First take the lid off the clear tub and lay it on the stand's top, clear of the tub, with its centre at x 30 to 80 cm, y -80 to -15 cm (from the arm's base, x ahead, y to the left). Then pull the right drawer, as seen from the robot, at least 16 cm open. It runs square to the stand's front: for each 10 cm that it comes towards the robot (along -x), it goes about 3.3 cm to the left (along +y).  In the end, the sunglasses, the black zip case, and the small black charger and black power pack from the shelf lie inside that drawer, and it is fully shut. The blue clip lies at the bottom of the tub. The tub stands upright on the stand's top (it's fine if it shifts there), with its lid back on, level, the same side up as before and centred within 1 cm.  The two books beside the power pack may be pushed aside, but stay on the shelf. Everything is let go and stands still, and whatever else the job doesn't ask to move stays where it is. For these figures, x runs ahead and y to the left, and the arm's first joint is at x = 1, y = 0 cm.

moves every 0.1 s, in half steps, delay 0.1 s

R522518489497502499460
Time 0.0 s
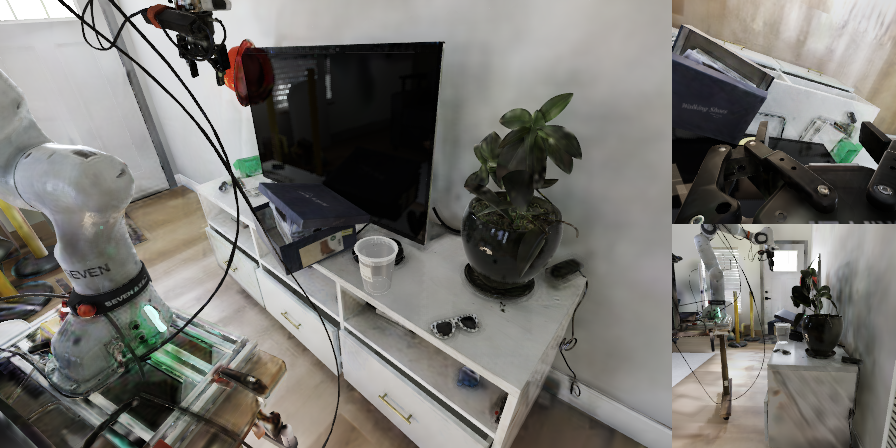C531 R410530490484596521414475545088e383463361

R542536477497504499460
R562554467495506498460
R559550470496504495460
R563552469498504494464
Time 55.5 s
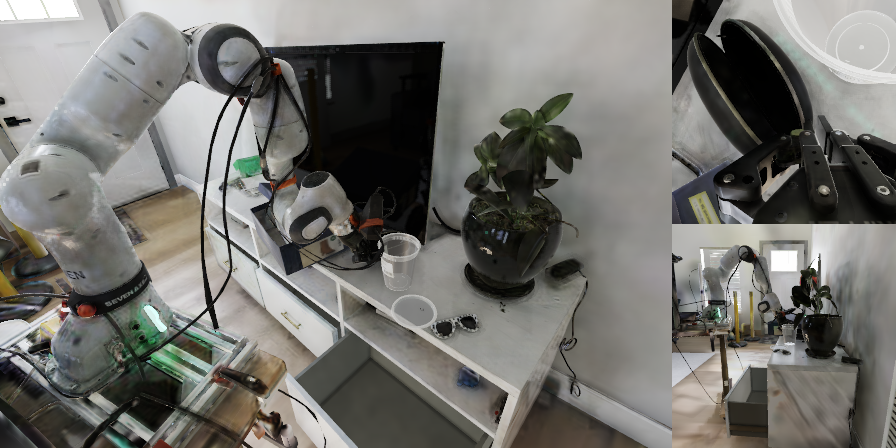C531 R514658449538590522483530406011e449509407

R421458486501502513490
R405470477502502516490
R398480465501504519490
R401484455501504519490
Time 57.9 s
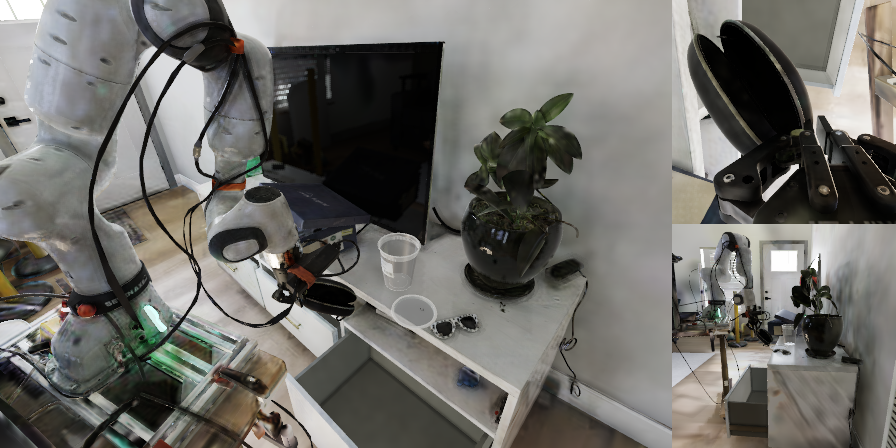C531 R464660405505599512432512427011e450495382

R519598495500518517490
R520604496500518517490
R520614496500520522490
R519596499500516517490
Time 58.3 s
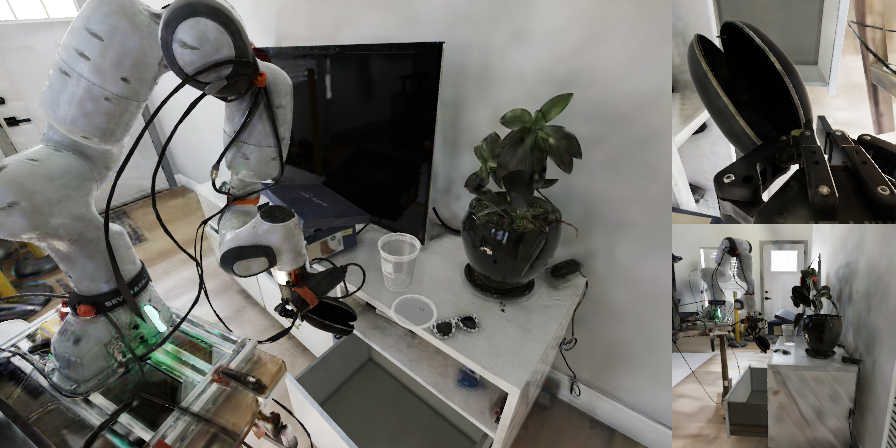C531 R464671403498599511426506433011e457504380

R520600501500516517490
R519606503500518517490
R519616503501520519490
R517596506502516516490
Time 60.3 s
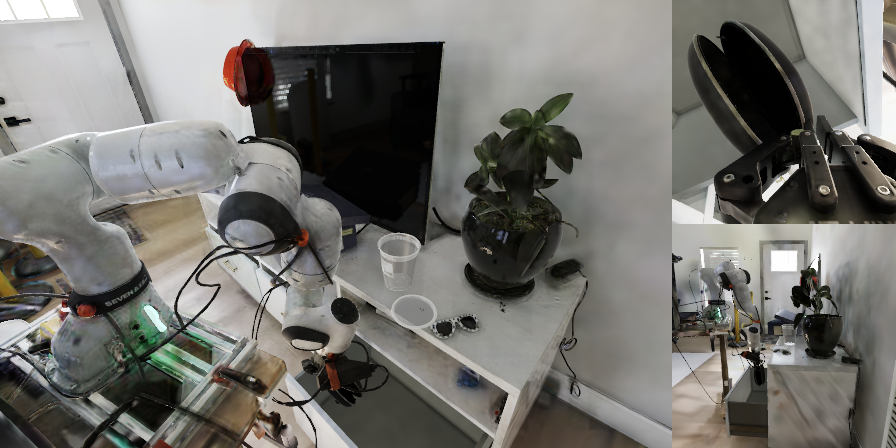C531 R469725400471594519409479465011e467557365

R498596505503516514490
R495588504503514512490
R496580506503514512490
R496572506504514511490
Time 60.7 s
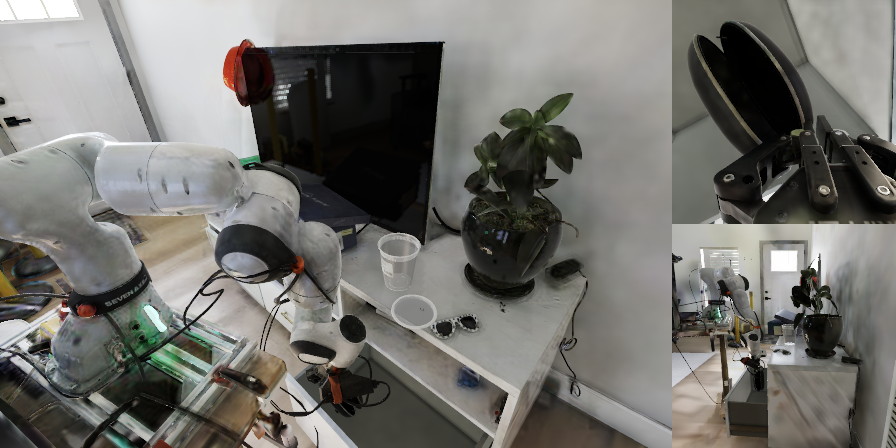C531 R469735400468592522408475470011e464567363

R494564507504512509490
R491556506504512509490e476560510
R490550506504510509490
R490548506504508509490
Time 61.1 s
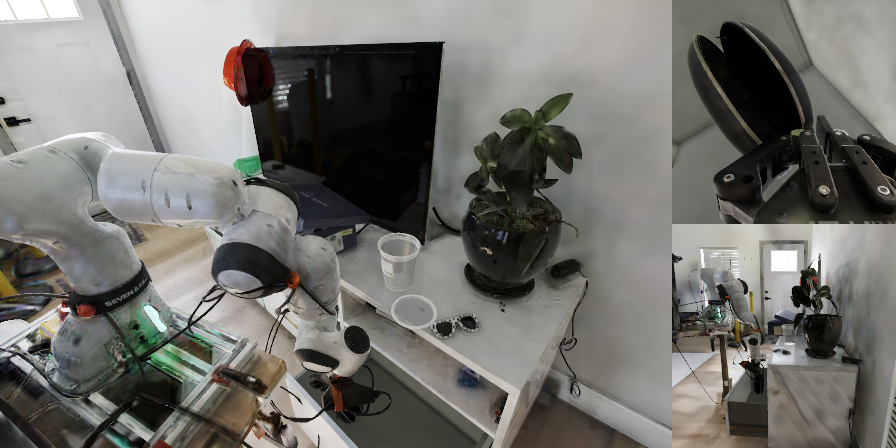C531 R470742399467591524407472476011e462574363

R488546509503504507490
R488546509503504507490
R487540510502500506490
R488534507
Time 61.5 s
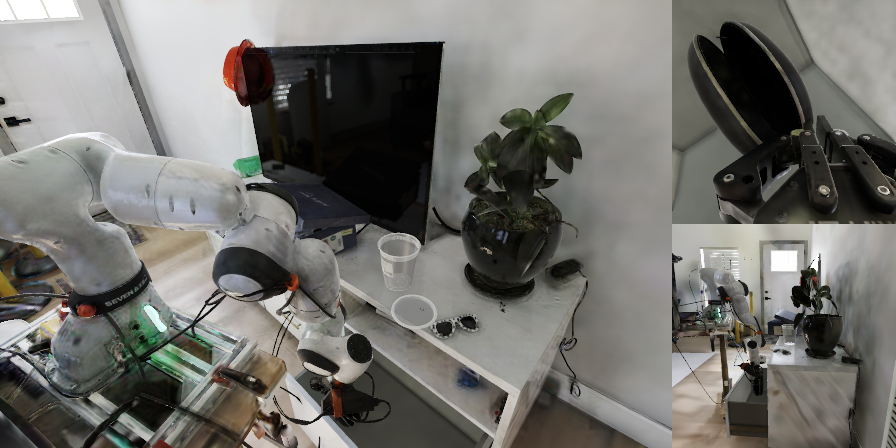C531 R470744399466590527407470480011e461576365

R488528507501494502490
R486526501
R484526493
R484526493
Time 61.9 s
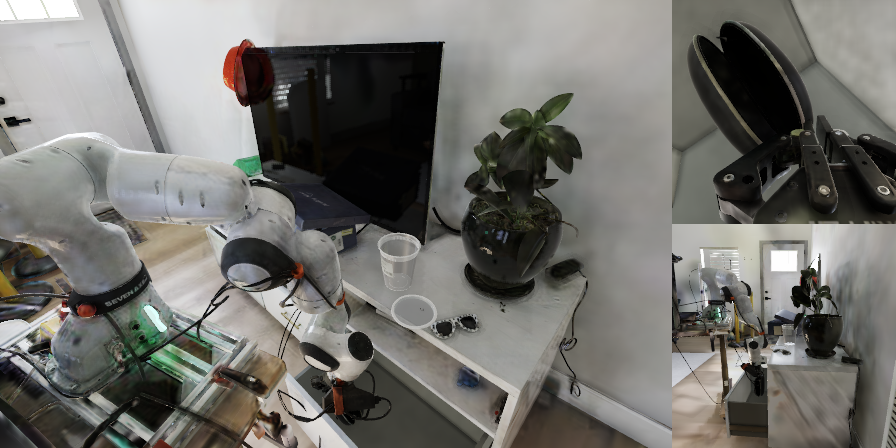C531 R471745401465590526407471479011e461577370

R488522496
R493516503
R498508505
R501502504
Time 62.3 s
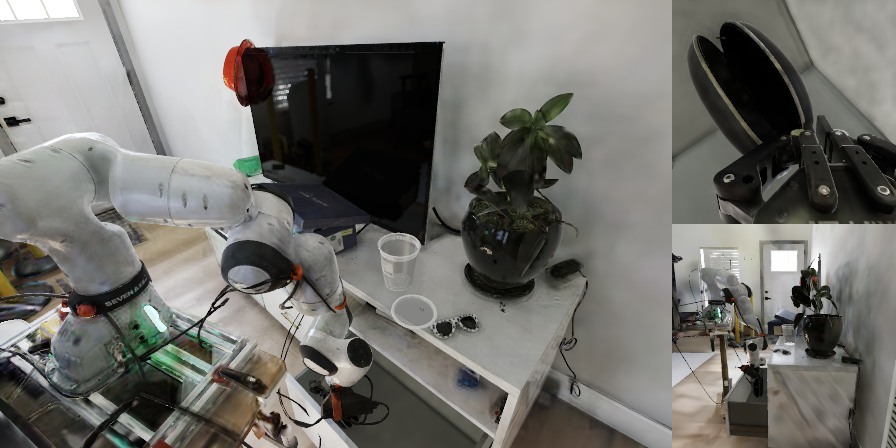C531 R468748400464590526407470477011e460580372

hold
R501496497
R500496496
R497496497
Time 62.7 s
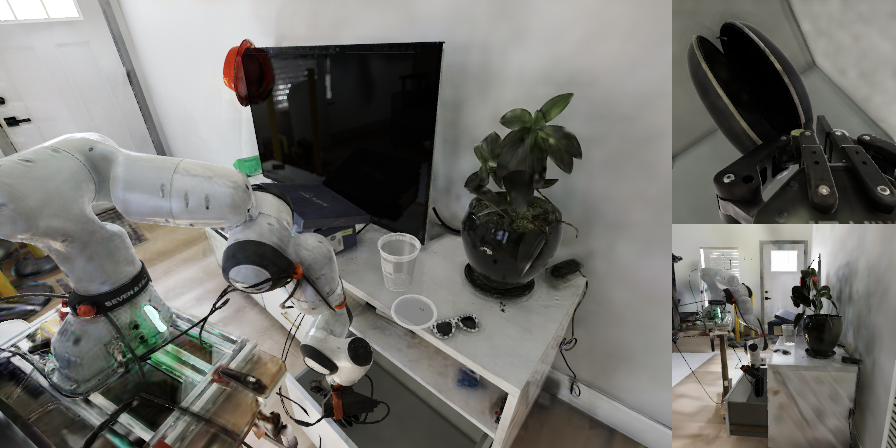C531 R469749400464590526407470477011e459580373

R497496499
R498496501
R498496501
R498496501
R498496501
R498496501500502500540
R498496501500502500540
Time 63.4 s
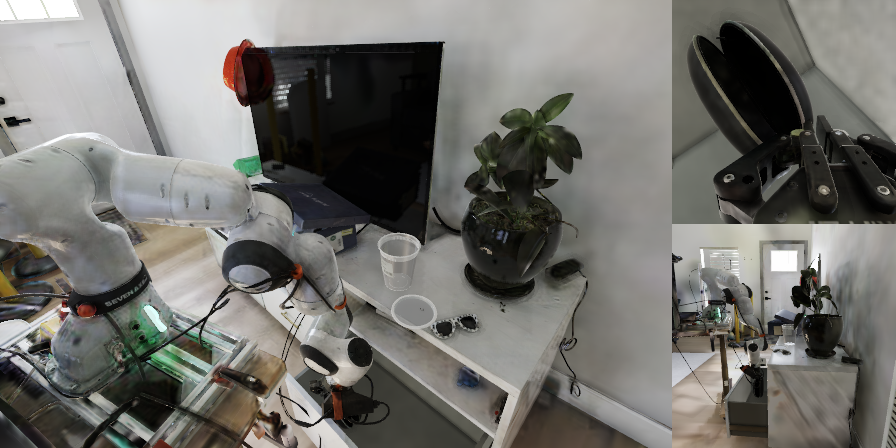C531 R469749400464590526407470477013e459580373

R498496501500502500540
R498496501500500500540
R498496501500500500537
R498496501500500500528
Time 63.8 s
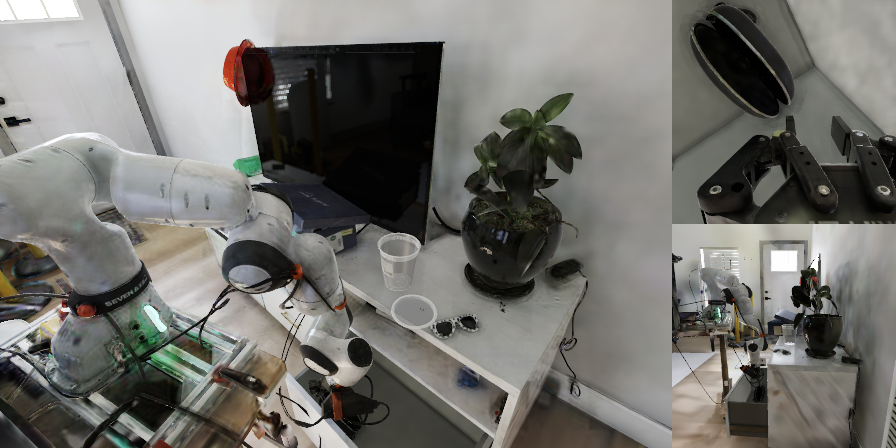C531 R469749400464590526407470477045e459580373

R501496502500500500519
R501496502500500500510
hold
hold
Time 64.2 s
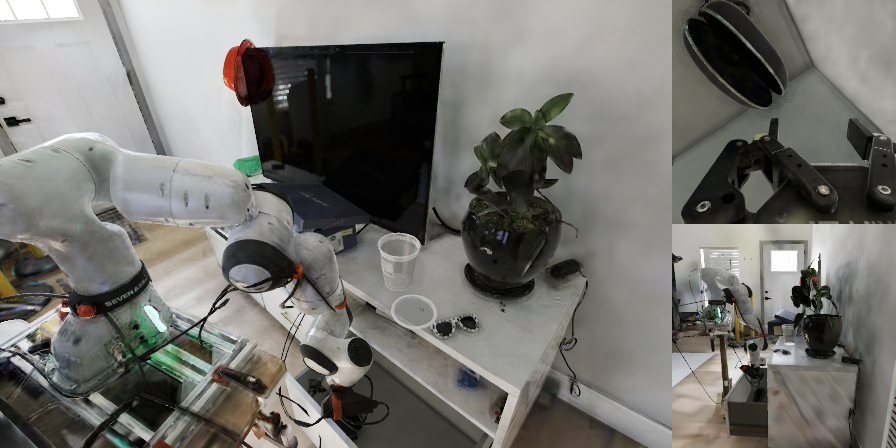C531 R469748400464590526408469477069e459580373

hold
hold
hold
hold
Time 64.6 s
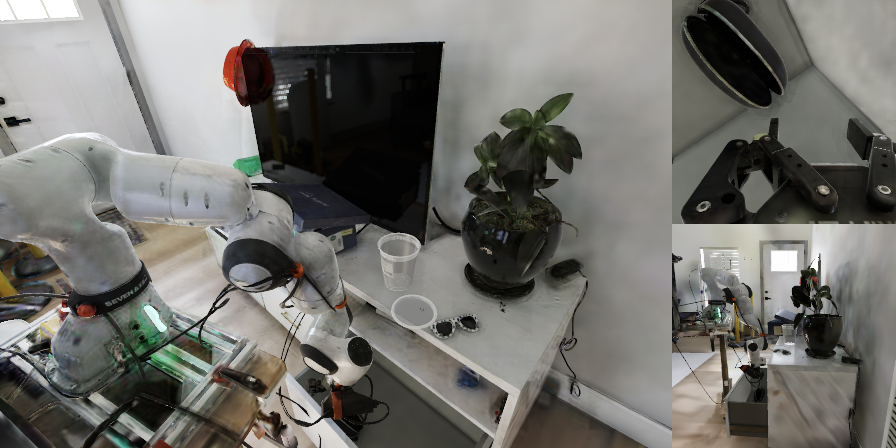C531 R469748400464589526408469477069e460579372

hold
R505456496
R510410492
R530374484496516500500
R546350475491532499500
R562344478487544499500
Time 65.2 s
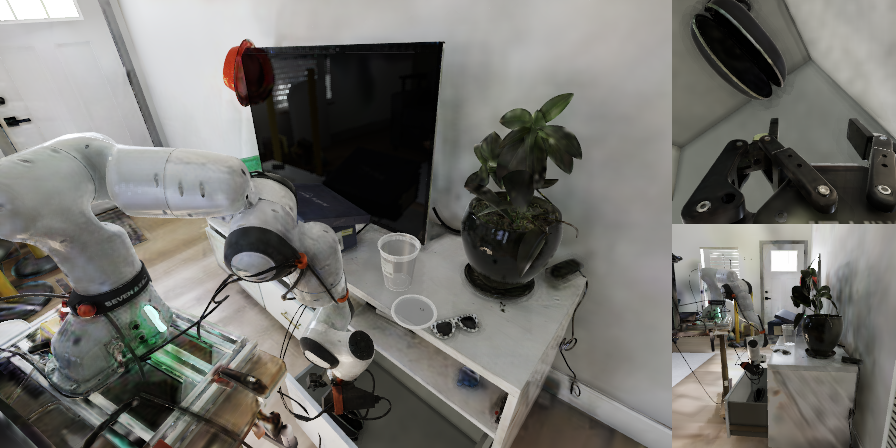C531 R473737399466590528406470483069e464568370

R568344482485548500500
R570350487487550499500
R572356491487552499500
R573364488488554496500
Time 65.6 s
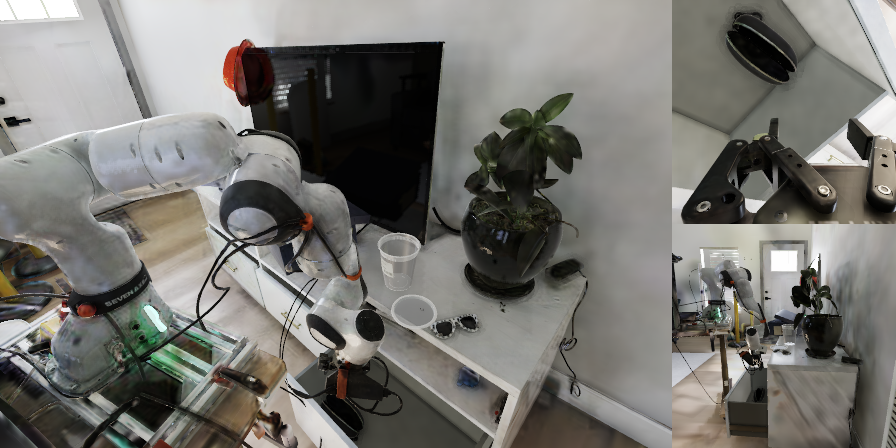C531 R484718397473592530405470504069e467551367

R573368484490554495500
R574372481491556495500
R575376479493556494500
R577378478495558493500
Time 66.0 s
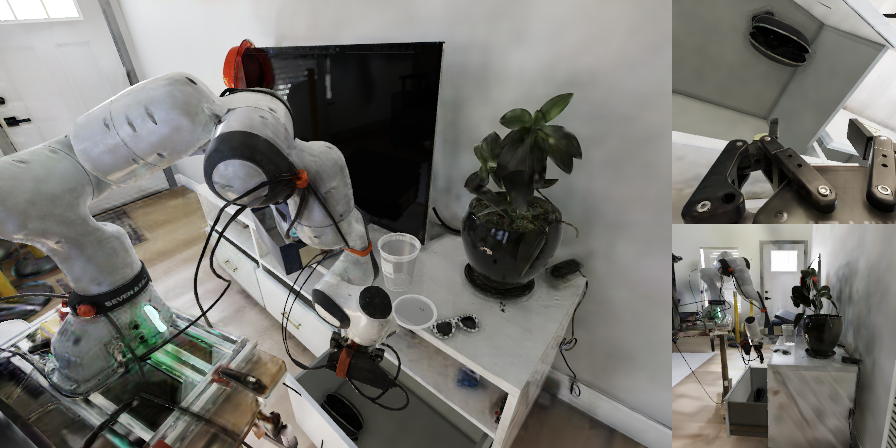C531 R497698395485593532410473534069e467532365

R580380479495558493500
R582382478497556493500
R583384480497556493500
R585386481499556492500
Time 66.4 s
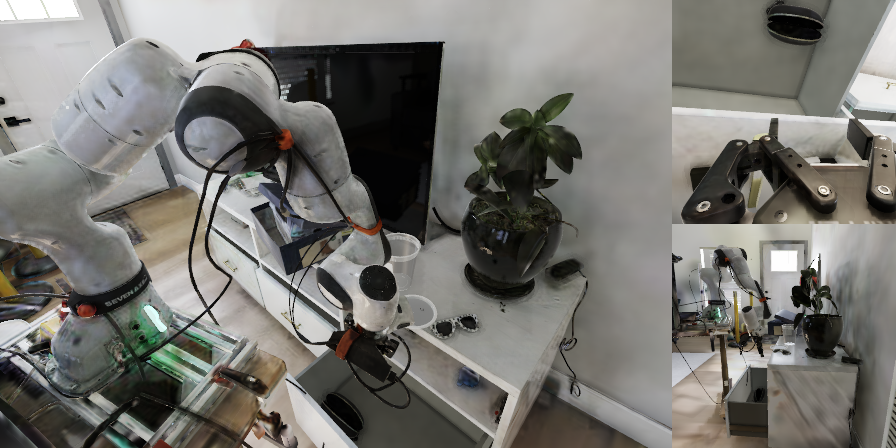C531 R509681391497594534422477557069e464519362

R588390483501558491500
R595396484503558490500
R599404484502556488500
R599418489504554488500
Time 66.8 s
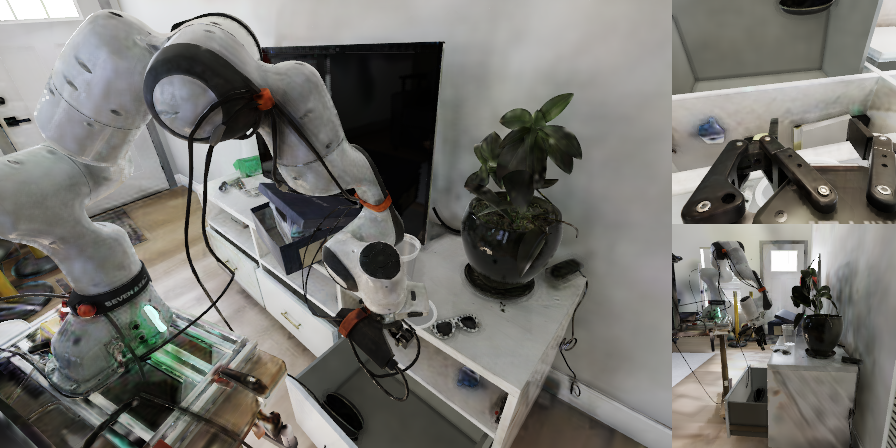C531 R520668388509594534437479575069e460510360

R598430492504552488500
R583450497505542490500
R587460498505540490500
R588466500506538489500
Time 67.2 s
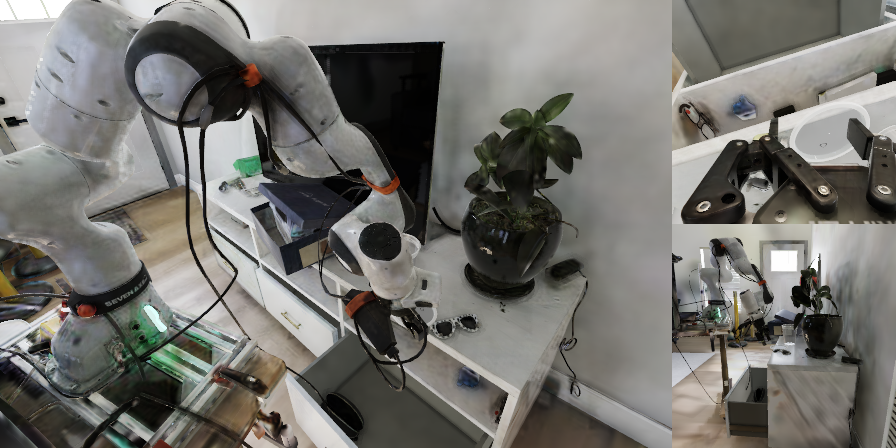C531 R532657386522593531455481587069e458506360

R588470500506538489500
R574478501505530491500
R567484501505526491500
R563490501503524492500
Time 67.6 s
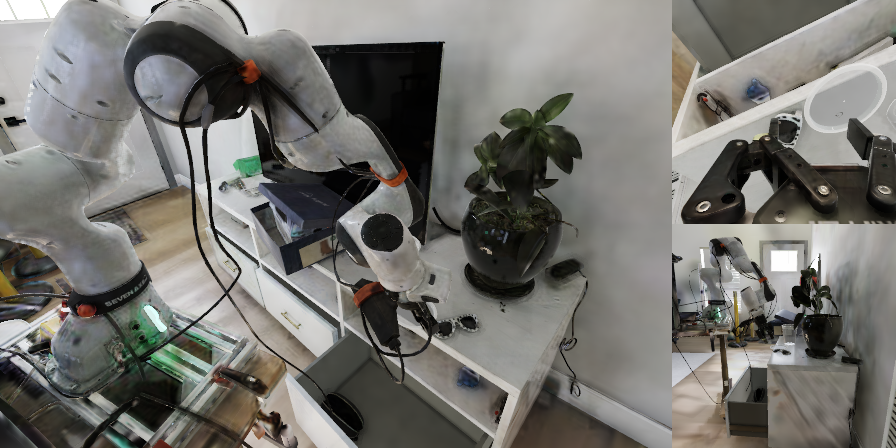C531 R538653385528591530466481592069e458505359

R562492504503522492500
R560494504503522492500
R555498504504520494500
R553500505504518494500
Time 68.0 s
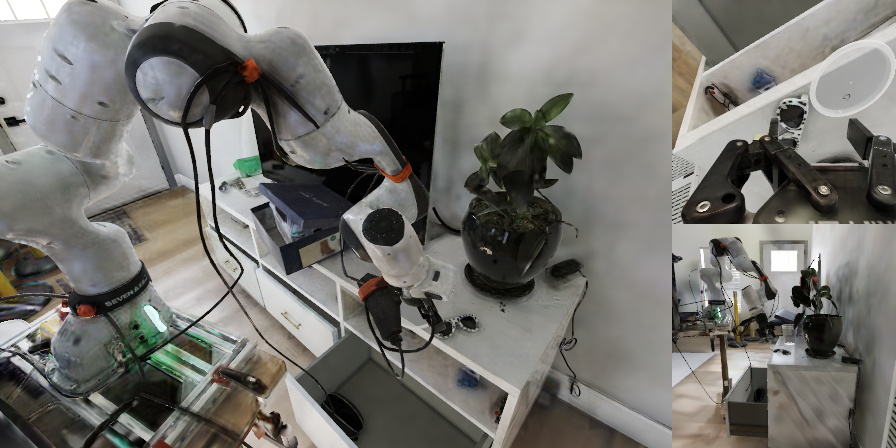C531 R543651384533590528473481594069e458505360

R553502503504518494500
R553500503504518494500
R549502504504516494500
R543504505502512495500
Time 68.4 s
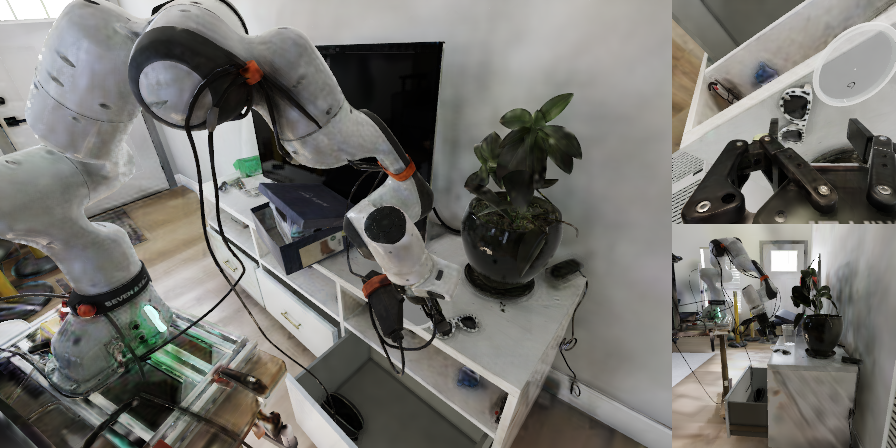C531 R546650384535590527477480595069e458506359

R538506504502510495500
R534506504502508495500
R532506505502508495500
R532506505503508497500
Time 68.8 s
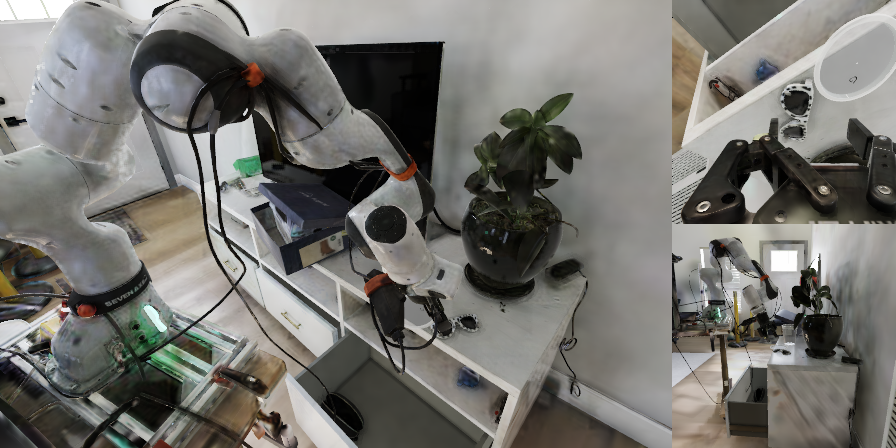C531 R547650384536589527479480596069e458507359

R529506503501506497500
R522506502
R512504504
R505502502
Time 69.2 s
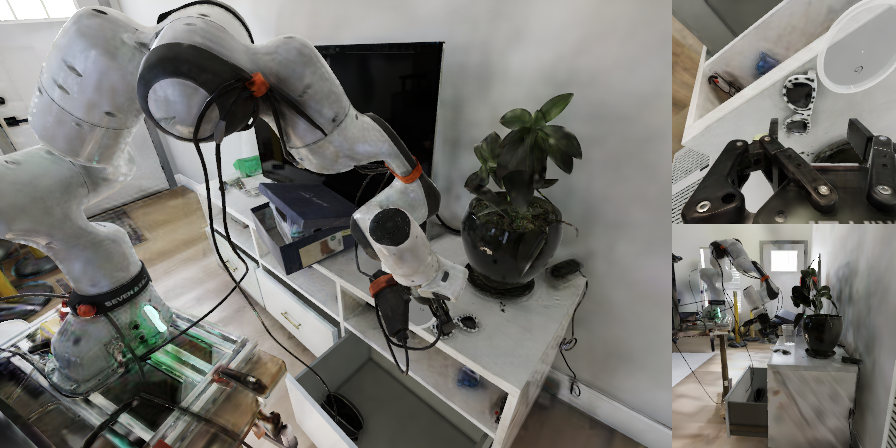C531 R551650384538588527482479596069e460509359

hold
hold
R497498497
R496498495
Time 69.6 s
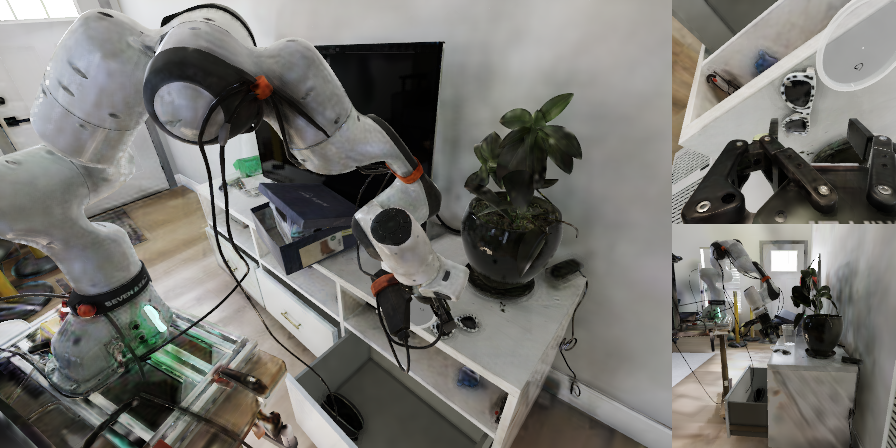C531 R551651385538589526482479596069e460510360

R496496495
R497494497
R497494499
R496494501
